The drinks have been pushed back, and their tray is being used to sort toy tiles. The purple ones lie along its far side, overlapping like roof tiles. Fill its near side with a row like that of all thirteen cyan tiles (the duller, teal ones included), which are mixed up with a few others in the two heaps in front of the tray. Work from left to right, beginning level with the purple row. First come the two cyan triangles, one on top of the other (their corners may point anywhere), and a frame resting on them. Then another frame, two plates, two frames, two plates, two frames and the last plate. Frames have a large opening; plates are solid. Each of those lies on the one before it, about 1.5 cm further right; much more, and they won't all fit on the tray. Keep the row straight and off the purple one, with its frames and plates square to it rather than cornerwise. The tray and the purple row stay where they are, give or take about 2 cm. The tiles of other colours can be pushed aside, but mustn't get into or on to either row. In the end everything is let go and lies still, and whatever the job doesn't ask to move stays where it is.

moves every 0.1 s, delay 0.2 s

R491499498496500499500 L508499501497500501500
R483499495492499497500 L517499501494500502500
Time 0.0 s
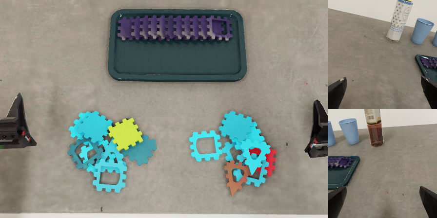C568 R568645314487528595599512510089 L434652316506528596597475501089

R479499490487500495500 L521497496492499504500
R479503485482501494500 L521498490490498505500
R479506482480502494500 L521502485487498506500
R481507481480503493500 L520505483485497506500
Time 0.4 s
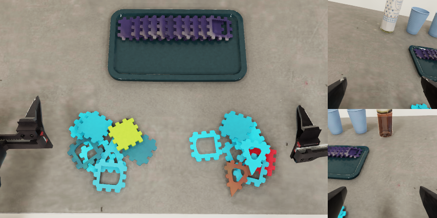C568 R557645311483544588599507515089 L444652314508539592598480500089

R480507481480502493500 L520505482486497506500
R480507481480502494500 L520506481486497506500
R482507482480502494500 L520506481486497506500
R484507483480502494500 L520506481486497505500
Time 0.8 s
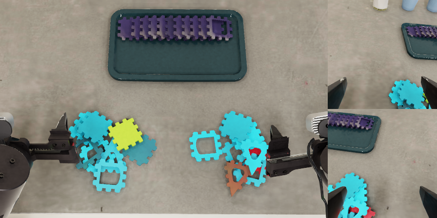C568 R547648305488567573599500517089 L454655307506557582599489501089

R486506485480501494500 L520506481486497505500
R488506486479500494500 L520505480486497506500
R491505488479499493500 L521506480486498506500
R494504489478499493500 L521507479486499506500
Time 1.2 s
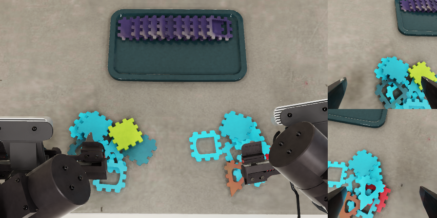C568 R541651301494583556598495517089 L463657300501570571600496503089

R496503490482499494500 L519507481485499506500
R497503491486498495500 L516506483485500506500
R499502494493499496500 L508504489491500505500
R499501496497500498500 L505503490491500505500
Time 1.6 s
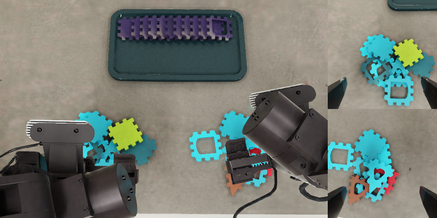C568 R537654298501595533598492521089 L472660292495584555600504503089

R498501496 L507503490488500507500
R499501497 L505502493491500505500
R498501497500501499471 L502503494490501506500
R497501497500501499471 L502503494488501507500
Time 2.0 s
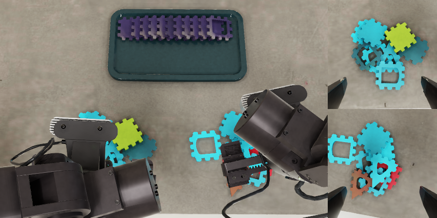C568 R536654296501595530597492522089 L476662288492589544600508502089

R499501498500501499483 L501502495491501505500
L500502495493501505500
R502499501 L500502495493501505500
R502499501 L502502495495501504500
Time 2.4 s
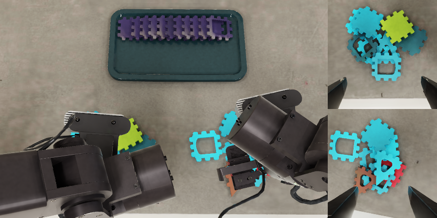C568 R535655295501596530597492522060 L478662286489593534599512500089

R502499501 L502502495498501503500
R502499501 L502502496499500502477
L503501496500500502477
L501501498500500502488
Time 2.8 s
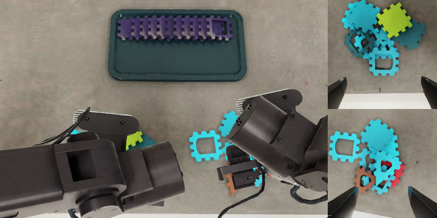C568 R535655295502595530597491522060 L479663284487595530599514499084

L498501499
L497500500
L497500500
L497500500
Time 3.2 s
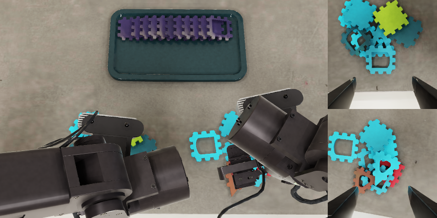C568 R535655296502595530597491521060 L481663283487595530599514498067

L497500500
L497500500
hold
hold
hold
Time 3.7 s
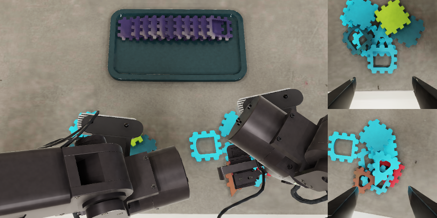C568 R535655296502595530597491521060 L480663283486595529599515498067

hold
R500502503500504499464 L498508504
R501503505500508499464 L496516507501500499500
R502506506500514498477 L496525509501501497500
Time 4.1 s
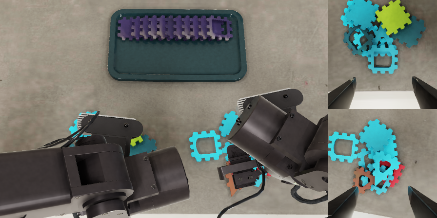C568 R535655296503595530597491521054 L480664283486594530599515498067

R502508506500519498495 L498528509501502496500
R502510505500521497500 L501527508501502495500
R503510505501522497500 L502525507501502496500
R503511504501522497500 L502521505500502497500
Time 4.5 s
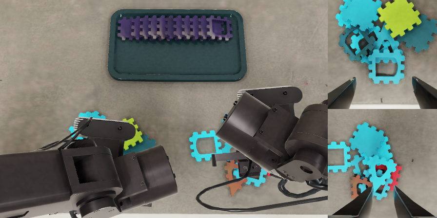C568 R536658299513595528599487500025 L477674286488594531599513498067

R503512503501522497500 L502517503
R504512502500522497500 L502511501
R505512501500522497500 L501508500
R505512500500522497500 L501505500
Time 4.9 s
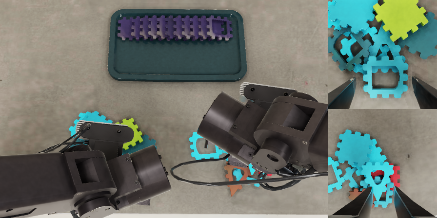C568 R538663302523594524595483473025 L477680288490594532599511497067

R505511499500521496500 L501503499
R504510499500518497500 L501502499
R504509498500514497500 L501502499
R504511497500508498500 L501501499499500500476
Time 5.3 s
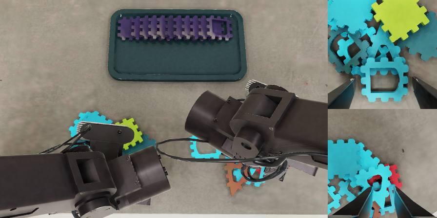C568 R540667303532593517584481450025 L477681288491594532599511497067

R505513496500503499500 L501501499499500500476
R504512497 L499501498499500500487
R503509498 L499501498499500500492
R502505498 L500495499499500500491
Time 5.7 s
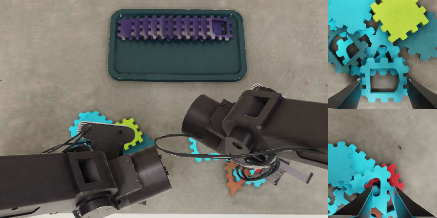C568 R541671303533593516581480444025 L478681288491594532599511497052

R503502498 L500489499499500500491
R503502498 L495482500499500499490
R503502497 L490478500499500499490
R503501497499500498476 L479481499497500499490
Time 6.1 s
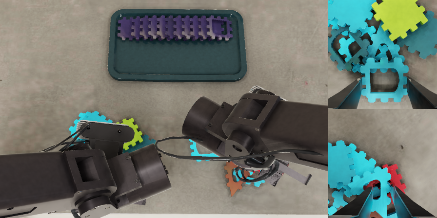C568 R541672303533593516581481444025 L477678287492595530599510497052

R502501498499500498476 L472486499495501498490
R502500499499500499489 L467493498494501499490
R502499499499500499490 L467498497494501499490
R498495496499500499491 L468503497494502498490
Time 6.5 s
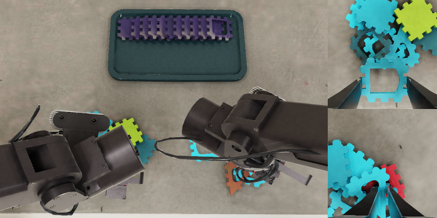C568 R542672302534593516580480444011 L468672287494597525600507497052

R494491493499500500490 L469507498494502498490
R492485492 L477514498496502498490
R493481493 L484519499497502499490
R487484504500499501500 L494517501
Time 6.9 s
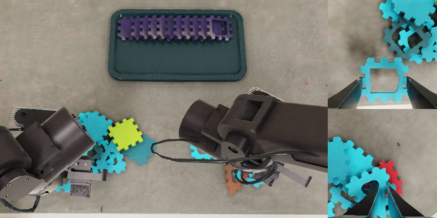C568 R541670301535592515580479444005 L457675285496598518600505498052

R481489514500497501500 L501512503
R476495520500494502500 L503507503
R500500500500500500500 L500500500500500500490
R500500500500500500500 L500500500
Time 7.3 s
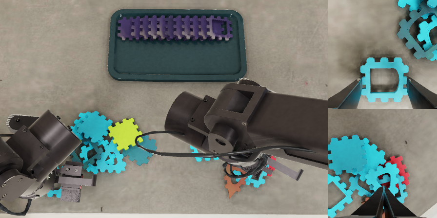C568 R534664304533593516582480447000 L454681284496599515600504496052

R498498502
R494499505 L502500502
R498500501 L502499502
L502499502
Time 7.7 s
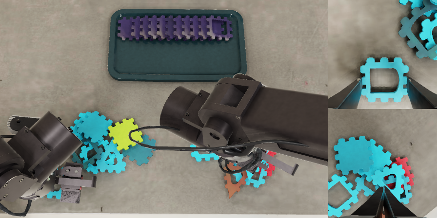C568 R534664304533593516582480446000 L453681284495599514600505496052

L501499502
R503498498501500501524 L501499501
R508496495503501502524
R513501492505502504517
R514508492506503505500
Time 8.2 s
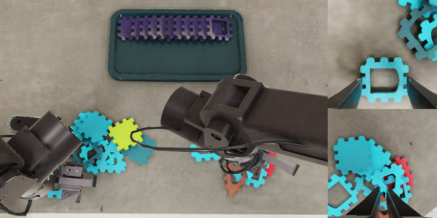C568 R535664303533593517582481446014 L453681284496599514600505496052

R510513495506504505500
R505515498505503504500
R501514500504502503500 L500491501
R499513501502501502500 L500481501501500499490
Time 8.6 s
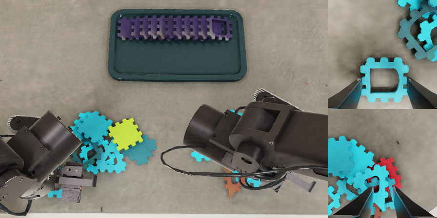C568 R541667300530593520581487443024 L453681284496599515600504496052

R498509502 L501478502
R499507501 L501481501501500500490
R499503501 L501499501
L500516501501500500490
